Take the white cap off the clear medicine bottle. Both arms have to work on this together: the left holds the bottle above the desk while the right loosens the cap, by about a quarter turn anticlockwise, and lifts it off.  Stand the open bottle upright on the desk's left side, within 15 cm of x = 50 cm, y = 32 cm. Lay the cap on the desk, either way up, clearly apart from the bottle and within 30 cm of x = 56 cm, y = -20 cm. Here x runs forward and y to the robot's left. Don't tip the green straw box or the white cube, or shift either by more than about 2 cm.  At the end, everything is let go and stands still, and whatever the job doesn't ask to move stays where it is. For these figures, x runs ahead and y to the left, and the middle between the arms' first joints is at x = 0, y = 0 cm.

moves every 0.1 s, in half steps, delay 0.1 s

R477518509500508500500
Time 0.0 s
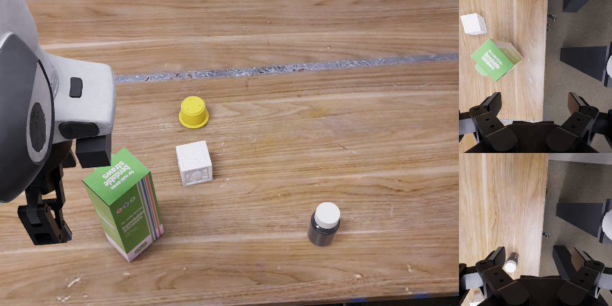C557 R580644332501600499512499401085e591558216 L455643324501600500509500400085e466558206

R457538518500518500500
R441552525500524500500
R428568528500528500495
R424576530498530502495
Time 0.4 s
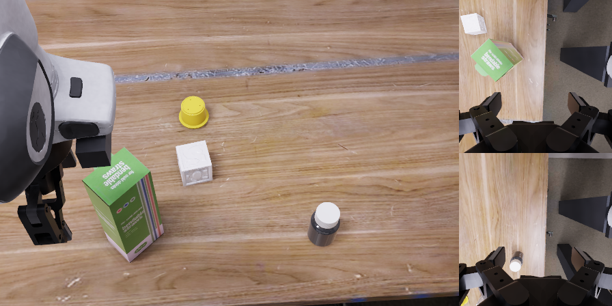C557 R572649335502600500502500400082e589556220 L455643324501600500509500400085e466558206

R426574528498528502500
R426574528498530502500
R424574530500530502500
R426570528500530502500
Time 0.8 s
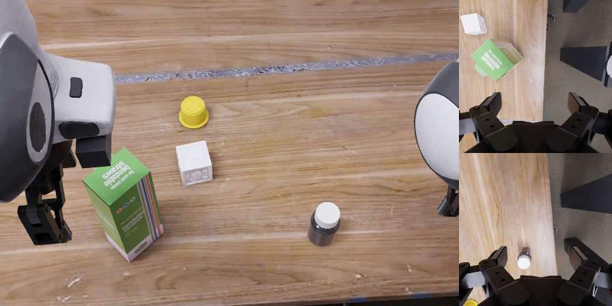C557 R563658339502600500489500401080e587553230 L455643324501600500509500400085e466558206

R424570530498530502495
R424572530498532504495
R426568532498530504500
R426572534498530504500
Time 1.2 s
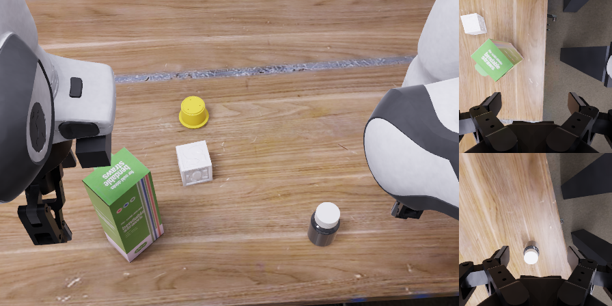C557 R553667342502600501475501403074e584551240 L455643324501600500509500400085e466558206

R428572532498530504500
R432572530498530504500
R449556525498522502500
R461552522498516502496
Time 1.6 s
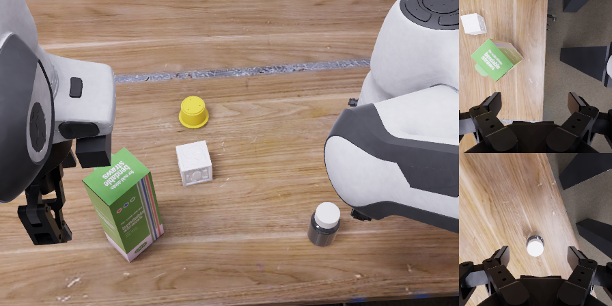C557 R545676345500600500464500407074e581550251 L455643324501600500509500400085e466558206

R471548520498512500500
R479546519500510500500
R481544517500508500500
R485538515500506500500
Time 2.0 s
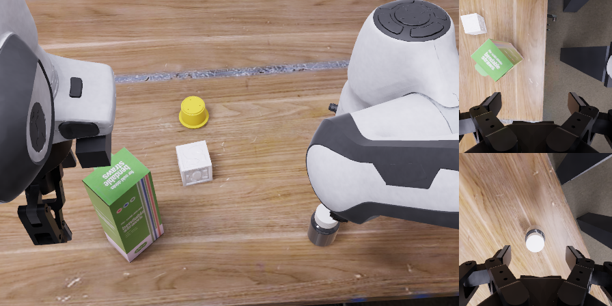C557 R541681347500600500460500408070e580551257 L455643324501600500509500400085e466558206

R487534513500506500500
R489530513
R489528511
R489528511500506498500
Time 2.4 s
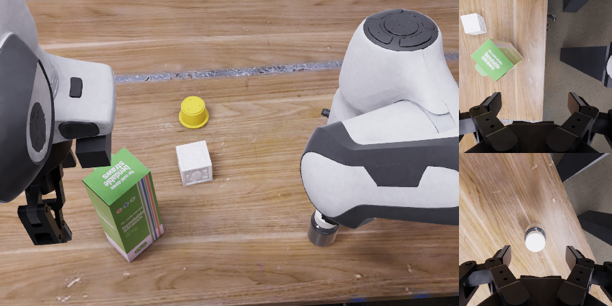C557 R540684347499600500459500409070e579551261 L455643324501600500509500400085e466558206

R491526512
R493520510
R495516510
R498512508
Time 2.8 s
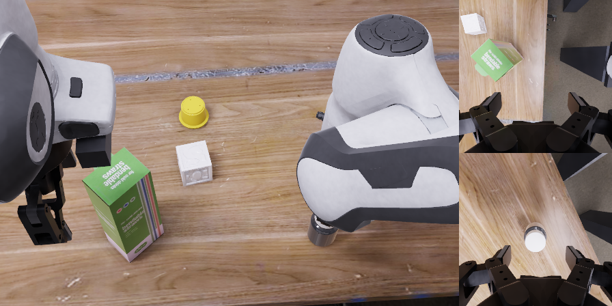C557 R539686348500600500458500409070e579551263 L455643324501600500509500400085e466558206

R498510508
R498510508
R498510508
R498510506
R498510506
R498510506
R498510506
R500510506
R500510506
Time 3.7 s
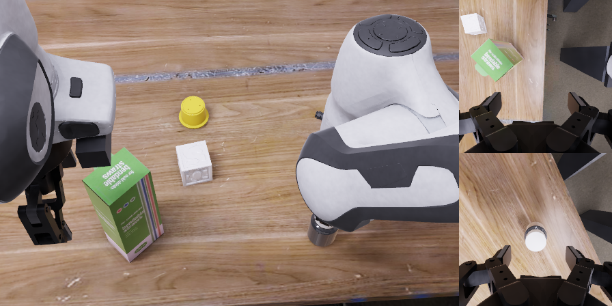C557 R539686348500600500458500409070e579551264 L455643324501600500509500400085e466558206

R500508504
R500506504
R498504504
R498502504
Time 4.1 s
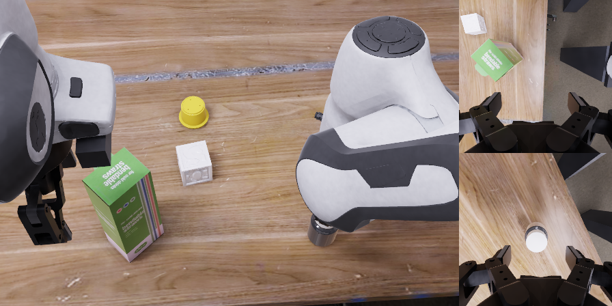C557 R539686348500600500457500410070e579552265 L455643324501600500509500400085e466558206

hold
hold
hold
hold
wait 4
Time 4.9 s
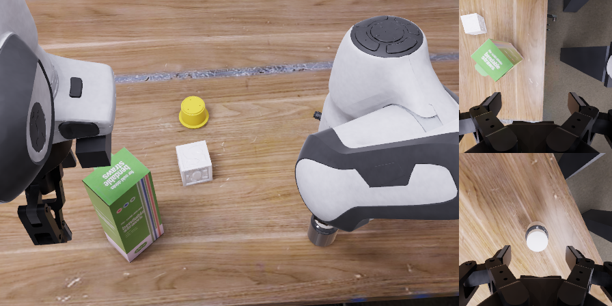C557 R539687349500600500457500410070e579552266 L455643324501600500509500400085e466558206

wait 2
R500528500
R500558500
R502572498
R502578494
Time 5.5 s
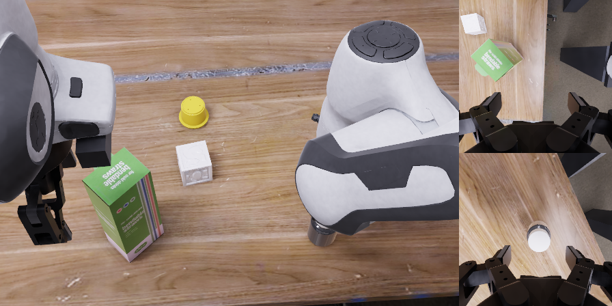C557 R539693349501600501457501410070e578553271 L455643324501600500509500400085e466558206

R502562494
R502546496
R504524498500500500460
R506510500500500500460
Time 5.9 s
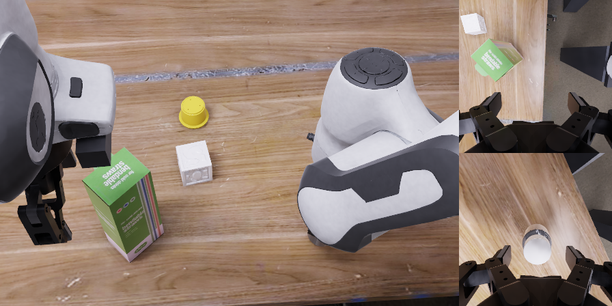C557 R538700348500600500457500409063e578555277 L455643324501600500509500400085e466558206

R506502502500500500460
R508498502500500500460
R508498502500500500460
R508498500500500500460
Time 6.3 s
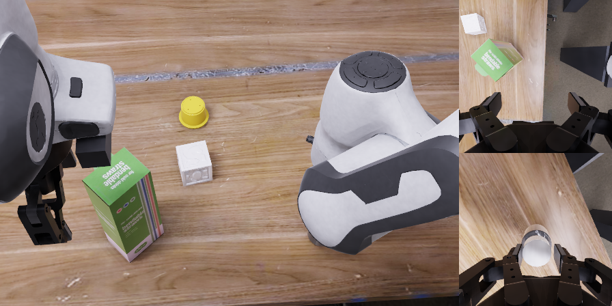C557 R538700349500600500457500410034e578555278 L455643324501600500509500400085e466558206

R506498500500500500466
R506500500500500500466
R506500500500500500466
R506500500
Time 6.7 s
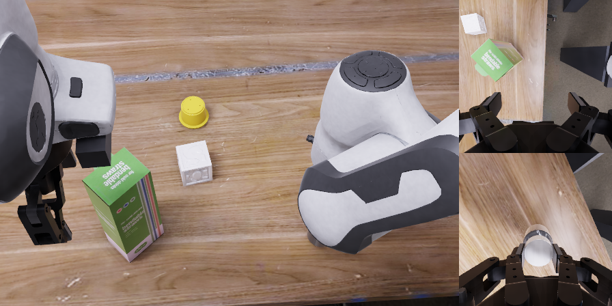C557 R538700349500600500457500410034e578555278 L455643324501600500509500400085e466558206

R506500500
R506500500
R506500500
R502470498 L515502515503498486500
R498440498 L530504530506496472500
R498434498 L532506532506498472500
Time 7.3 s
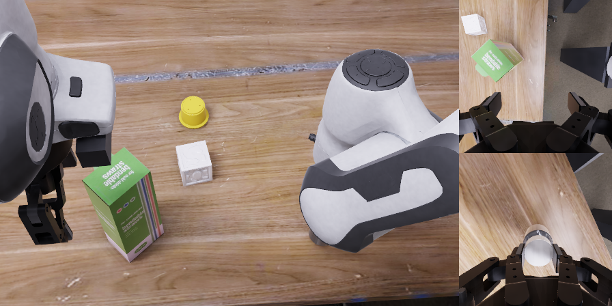C557 R539698350499600500456500410034e578554276 L457643326507600502511502401085e465557207

R492414496 L538508540504498466500
R486402491 L545510549504498460500
R485416487 L540508544504500466500
R477412489498500500490 L541510548504500464500
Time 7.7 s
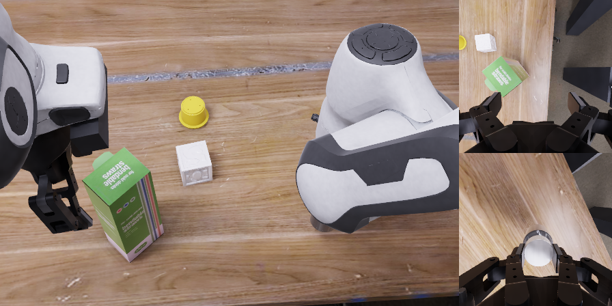C557 R538687352500600502456501410034e579552268 L462644330523597506514502401085e463556211

R472410490 L545510551506498460500
R475426489 L540508544504498466500
R466422492496504500490 L541508546506498464500
R460418494494506500490 L545508551506498460500
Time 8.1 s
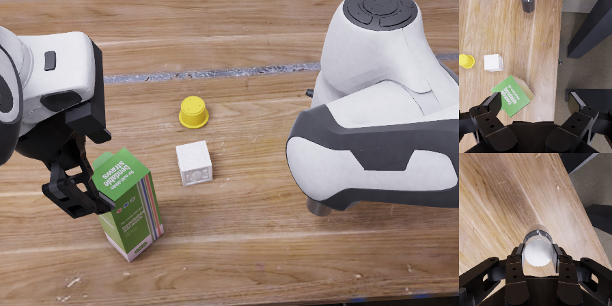C557 R534676353500600502455502411034e579551262 L467644336539591509516503401085e459554216

R464432492494506500490 L538506544506500466500
R454428495496508500490 L539510546506500464500
R448426495496510500490 L543510551506498462500
R452438493494510500490 L538508544506498468500
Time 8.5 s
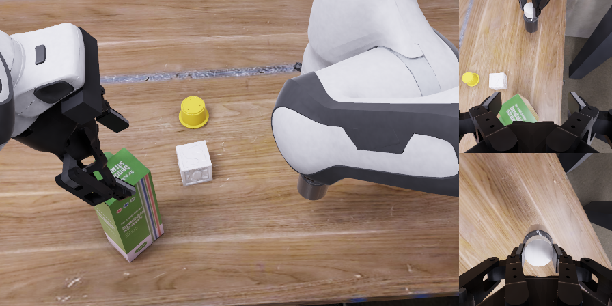C557 R530668355500600502452502412034e579551260 L473645340553584512518503402085e456553221

R448432495494510500490 L539512546506498466500
R444428497494512500490 L543512549506498464500
R452438495494510500490 L538510542506498468500
R448434497494510500490 L540512544506498468500
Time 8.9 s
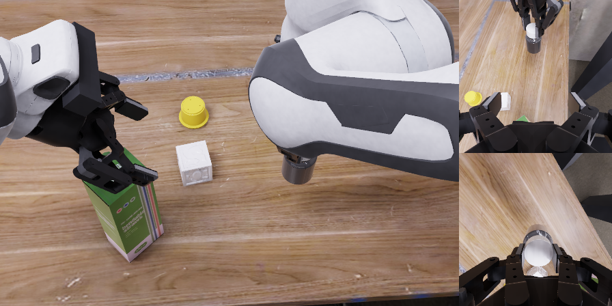C557 R522658357500600502448502415034e578551259 L479646346568572516521502402085e454551229

R444430499494510500490 L545512547508498464500
R452444497494508500490 L538510540506498468500
R448442501494508500490 L540512538506498468500
R450446501494508498490 L540510534506500468500
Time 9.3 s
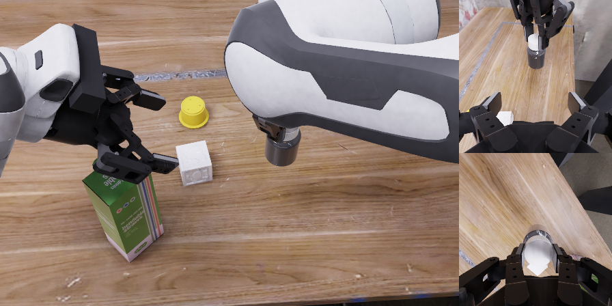C557 R517650358499600503445502417034e578551259 L484647351576562520524502403085e454551235

R452448501494508498490 L542506532506500466500
R462462498494506498490 L531506524503502476500
R468466498494504498490 L527506520503502478500
R472472496494504496490 L525502517503502480500
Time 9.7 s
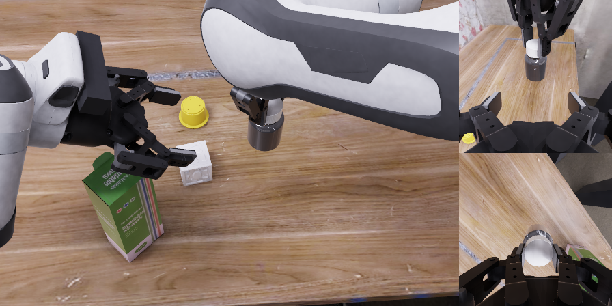C557 R512644360498600502442501418034e577551261 L488648354583551522525501403085e454550241

R474472495494504496490 L525500517503502480500
R476474495494504496490 L523502515503502482500
R478476493496504496490 L521502513503502484500
R480476493496502496490 L519504513503502486500
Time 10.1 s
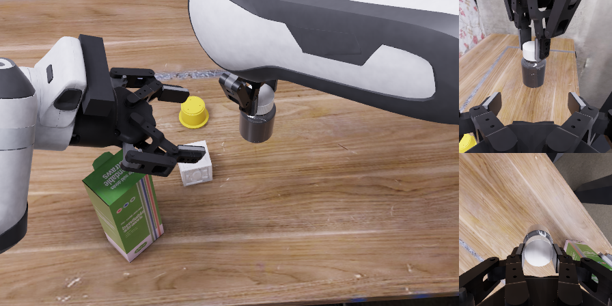C557 R509641361498600502440501420034e577552263 L491648355586545523525500403085e455550245

R480478491496502496490 L519502511503500486500
R480478491494502496490 L519502511503500486500
R483480489494502496490 L515502511503502488500
R487486489496502496490 L512502507503502490500
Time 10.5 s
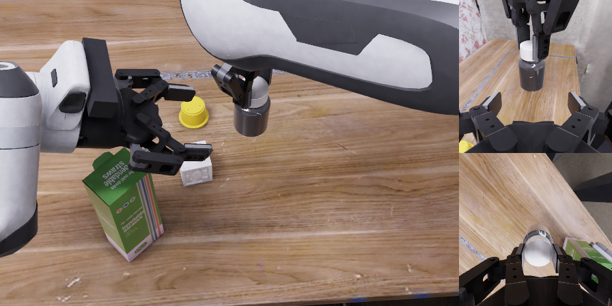C557 R507639361498600502440500420034e576552264 L493649356588541524526500403085e455551247

R489490487 L508502506502502492500
R493492486 L508500506502502494500
R493494486 L508498506502502494500
R493494486 L508498506502502494500
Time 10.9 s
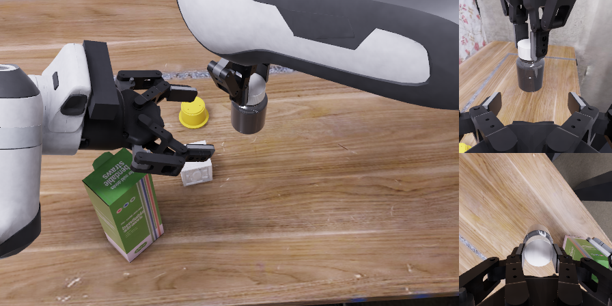C557 R507638362499600502439500421034e576552264 L494649356589540524526500403085e455551248

R493494486 L506498506502502494500
R493492486 L506500504
R493492486 L506500504
R495492488 L506500504
R497494490 L508500504
R498496492 L508500504
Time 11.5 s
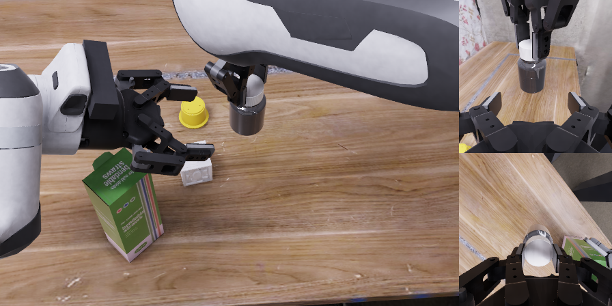C557 R506638361499600501439501421034e576552264 L494649356589539524526500403085e455551249

R498496492 L506500504
R498496492 L504500504
R498496492 L504500504
R498496492 L504500504
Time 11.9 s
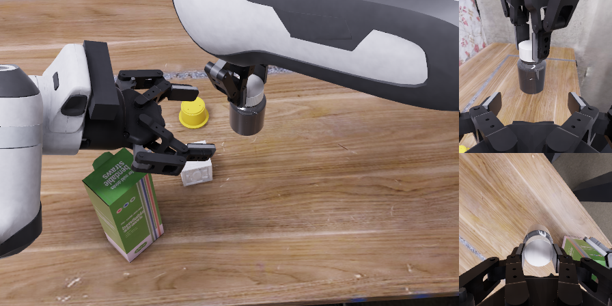C557 R506638361499600501439500421034e576552264 L494649356589539524526500403085e455551249

R496496492 L504500504
R496496494 L504500504
R498498498 L504500504
L504500504
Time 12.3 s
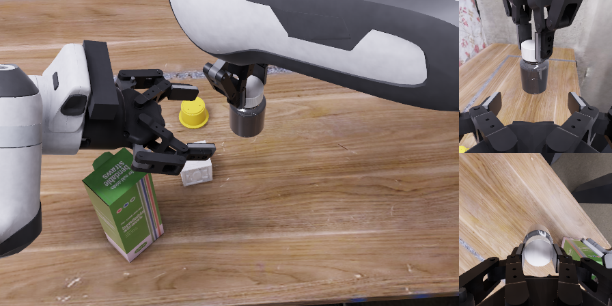C557 R506637360500600501439500421034e576552264 L494649357589538524526500403085e455551249

hold
hold
hold
hold
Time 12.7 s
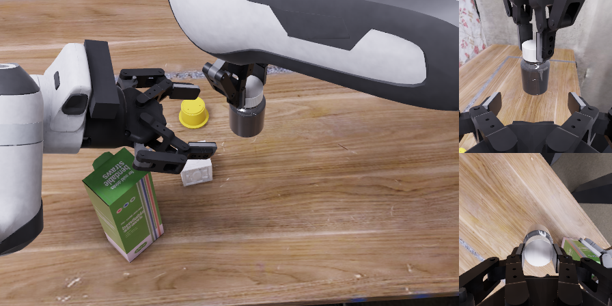C557 R506637360500600500439500421034e576552265 L494649357590538523525500403085e456551250

hold
L530500506
L557502515
L561504515
L563510518
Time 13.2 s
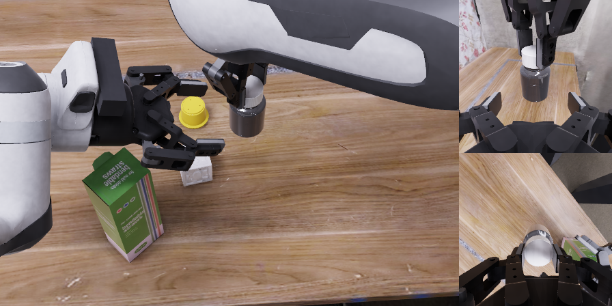C557 R506637360500600500439500421034e576552265 L501648358591535523524499403085e457551251

L559514519500498506500
L547512519500498508500
L537512516500498508500
L519510513500496508460
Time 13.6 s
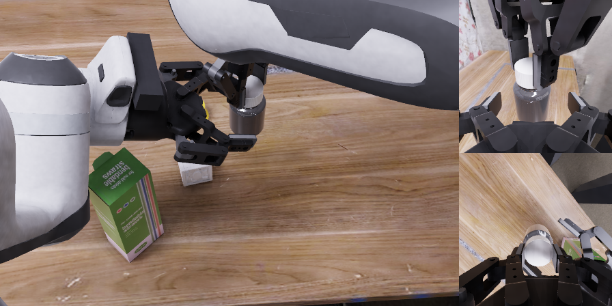C557 R506637360500600500439500421034e576552265 L509648360591535522523499403083e458551253

L507510510500496506460
L500510508500496506460
L498510506500496506460
L498508506500496506460
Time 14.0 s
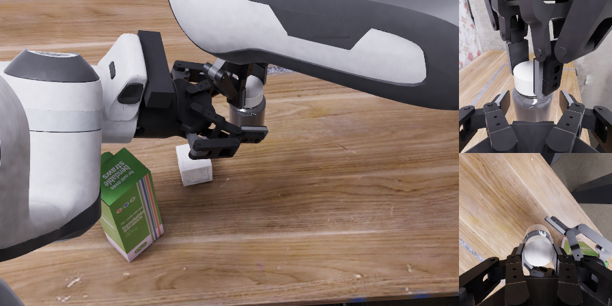C557 R506637360500600500439500421034e576552265 L509648360591535522523499403054e459551254

L498508506500496506460
L498508504500496506460
L498508504500496506460
L498508504500496506460
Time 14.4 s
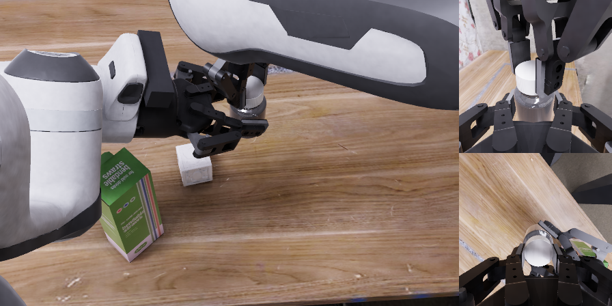C557 R506637360500600500439500421034e576552265 L509648360591535522524499403043e459551254

L498508504500496506460
L498508504500496506490
L498506504500496506490
L498506502500496506490
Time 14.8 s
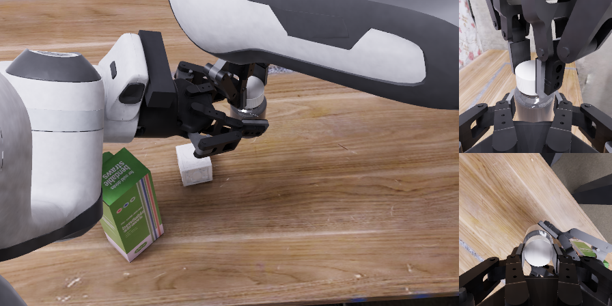C557 R507638360501600500439500421034e576552265 L510649361590536522524500403043e459551254

R496496498 L496504502
R494496498500468502490 L496502500
R494496498500436502490 L496502500
R494496498500394502490 L496504500
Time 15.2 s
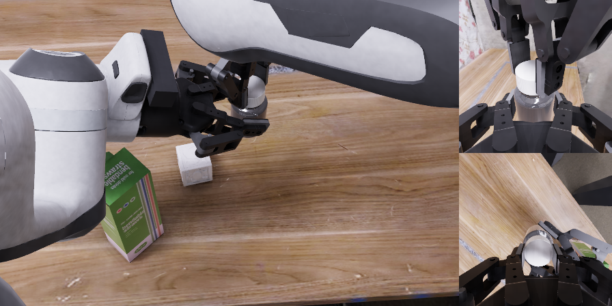C557 R507638361501600500447500415034e576552265 L510649361590537523525500403043e459551254

R496496496500366502490 L496504498
R496498496500350502490 L496504498
R496498496500346502490 L496504498
R496498496500384502490 L496504496
